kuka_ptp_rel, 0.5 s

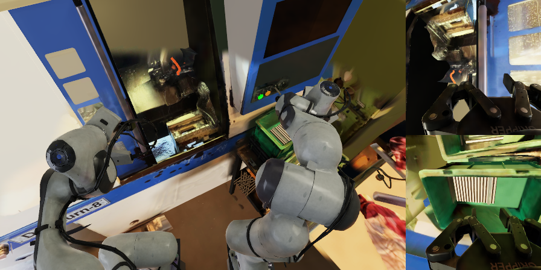R joints -14 -3 -16 -127 8 141 -64, 523 -492 296, 32 -6 -95, -43 88 -20, 49. L joints 0 -63 9 -153 -2 139 4, 397 260 528, 75 -8 -66, 0 99 -12, 62. Camera -101 -21 1164, 55 -1 -83, -7 -100 -3

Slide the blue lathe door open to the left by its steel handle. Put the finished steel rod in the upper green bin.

R: PTP_REL {A1 0.31, A2 0.11, A3 -0.38, A4 0.06, A5 0.06, A6 0.04, A7 -0.11}
R: GRIP(49.5)
L: PTP_REL {A1 -0.06, A2 -0.06, A3 0.05, A4 -0.15, A5 -0.02, A6 0.11, A7 0.01}
L: GRIP(62.5)
